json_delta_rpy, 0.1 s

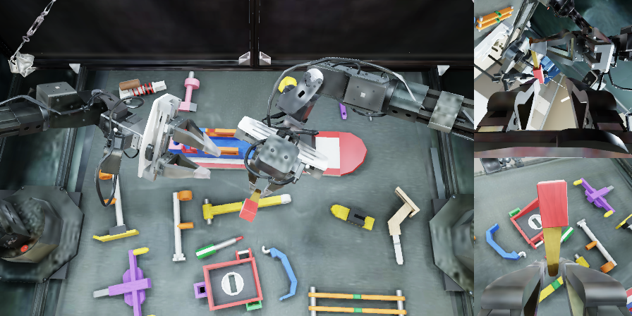R 53 -12 202, -59 38 -71, 43 89 13, 11. L 84 68 253, -45 -89 -3, 58 -32 75, 34. Camera -127 -7 849, 35 5 -94, 3 -100 -4

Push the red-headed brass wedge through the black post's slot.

{"right": {"grip": 0.00}, "left": {"position": {"x": -5.7, "y": -2.4, "z": -5.0}, "rotation": {"roll": -0.3, "pitch": 1.0, "yaw": -1.5}, "grip": 0.55}}
